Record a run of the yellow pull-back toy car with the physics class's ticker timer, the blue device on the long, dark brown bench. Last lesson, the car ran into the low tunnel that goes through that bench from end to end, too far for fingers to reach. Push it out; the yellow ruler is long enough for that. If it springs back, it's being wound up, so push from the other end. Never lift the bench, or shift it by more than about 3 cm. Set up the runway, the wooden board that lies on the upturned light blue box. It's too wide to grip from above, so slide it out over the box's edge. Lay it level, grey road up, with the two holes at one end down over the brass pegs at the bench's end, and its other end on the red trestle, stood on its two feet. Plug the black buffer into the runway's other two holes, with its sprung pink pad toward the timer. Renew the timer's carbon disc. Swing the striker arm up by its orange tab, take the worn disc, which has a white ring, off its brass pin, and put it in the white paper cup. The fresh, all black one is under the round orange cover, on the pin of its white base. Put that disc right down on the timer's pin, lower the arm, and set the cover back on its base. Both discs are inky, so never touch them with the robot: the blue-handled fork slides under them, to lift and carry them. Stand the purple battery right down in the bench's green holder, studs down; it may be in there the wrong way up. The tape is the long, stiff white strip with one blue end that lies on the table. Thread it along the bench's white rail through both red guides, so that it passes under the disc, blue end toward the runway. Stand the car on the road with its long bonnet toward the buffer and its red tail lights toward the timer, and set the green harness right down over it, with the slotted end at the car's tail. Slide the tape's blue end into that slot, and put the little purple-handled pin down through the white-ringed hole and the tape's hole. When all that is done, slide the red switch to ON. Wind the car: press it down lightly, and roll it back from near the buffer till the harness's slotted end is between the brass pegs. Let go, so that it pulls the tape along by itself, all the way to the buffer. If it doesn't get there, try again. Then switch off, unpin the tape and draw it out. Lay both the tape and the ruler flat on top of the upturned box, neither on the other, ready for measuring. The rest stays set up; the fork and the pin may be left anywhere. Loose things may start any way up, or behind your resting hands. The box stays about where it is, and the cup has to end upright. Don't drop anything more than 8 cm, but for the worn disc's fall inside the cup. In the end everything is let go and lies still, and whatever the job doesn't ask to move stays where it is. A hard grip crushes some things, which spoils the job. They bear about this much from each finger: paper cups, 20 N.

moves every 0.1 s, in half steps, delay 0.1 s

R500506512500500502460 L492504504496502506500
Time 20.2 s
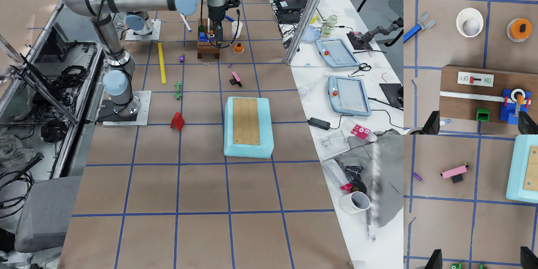C561 R518663465507600501511501401088 L526673594501600503507502400087

R500510524502500502460 L484508506490502510500
R501524558502502506460 L462518517478504524500
R501536588504502508490 L444524525465504537500
R502554630504504512460 L423532537447504549500
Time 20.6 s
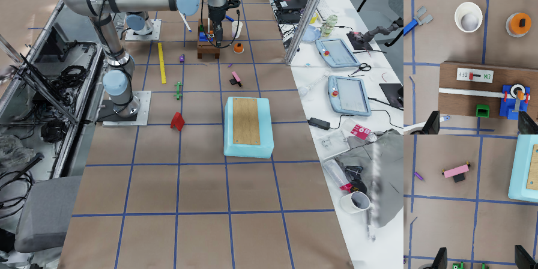C561 R518664468506600502511501401071 L524674595497600499506499400087

R500568662506506514465 L409538549431502559500
R501578686506506516479 L407538559415496559500
R501584702504506518481 L409534567405488557500
R499588710504506520487 L425524571397478548500
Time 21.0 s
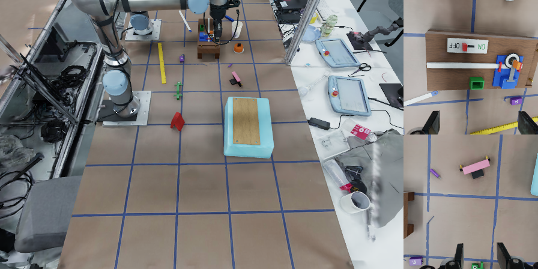C561 R519672485500600504508504400037 L513679600474593474508475403087

R499590714502508520500 L441516575393470540500
R499592716500508520500 L465508581390458528500
R497594716500508522500 L483504588392448520500
R497594716498508522500 L505506594396440512500
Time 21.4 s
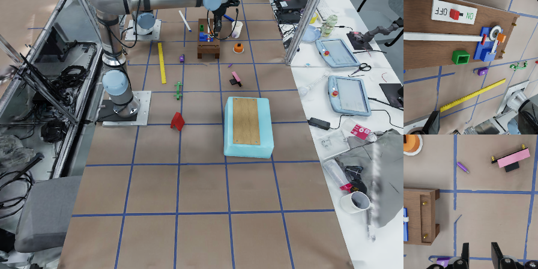C561 R519682510492600505505506400028 L505682609464567435525440424087

R497594716496508522500 L521510600402432505500
R497594714494508522500 L535538591414432499500
R497594714492508522500 L545564581424432497500
R497586694492506520500 L551610557440436497500
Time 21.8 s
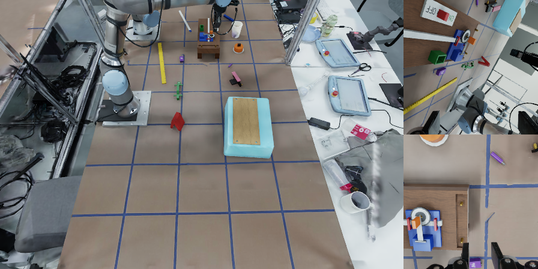C561 R519693536483599504501505400028 L507684620482532407542417463087

R497578676492506518500 L553646537450442497500
R496562638492504514500 L550670519462450499500
R498548606494504510500 L548684507470456498500
R497532570496502506500 L540668499476464498500
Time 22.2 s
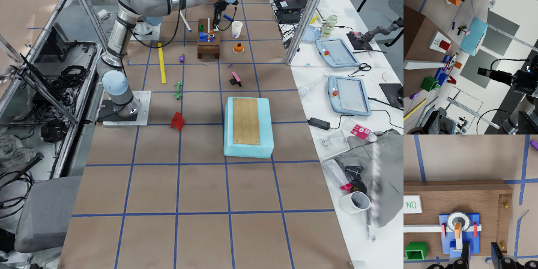C561 R519703557476597502499501400028 L513699625507510401547412494087

R499518542 L534648498482470498500
R498510522 L524608498488478500500
R498504512 L516574498492484500500
R498502506 L508544498496490500500
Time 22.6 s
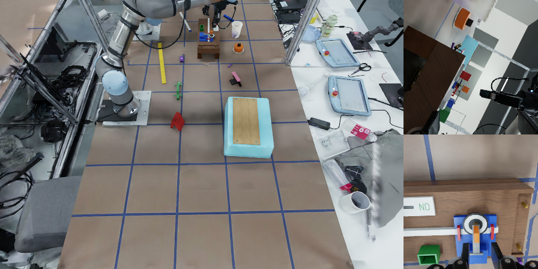C561 R519706563474597501498500400028 L517717625519502402546412508087

R498502504 L504524500
L502512500
L502506500
hold
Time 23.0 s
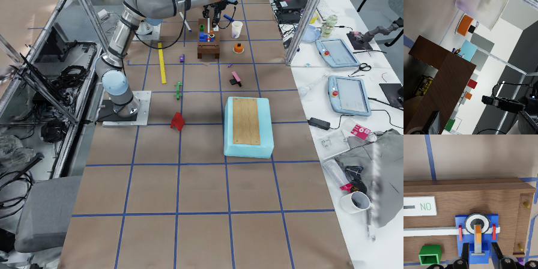C561 R519706564474597501498500400028 L518721625523500403546412510087

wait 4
R500504498
R498510498
R494524498
R492534498
R490546498
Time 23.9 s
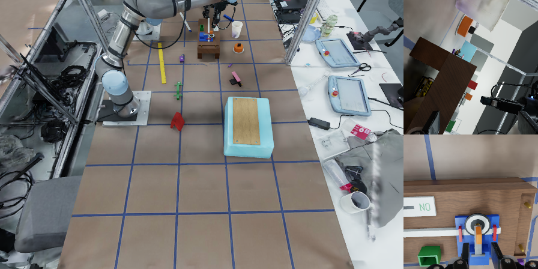C561 R518708564474597501498500400028 L518721625523500403546412511087

R486552498
R486550500
R486546500
R490534500
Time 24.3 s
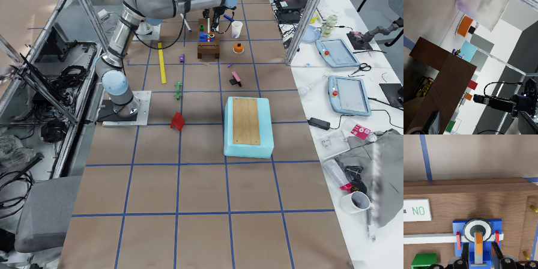C561 R517714564474597501498500400028 L518721625523500403546412511087

R492524500
R496514500
R496506500
R498502500500500500472
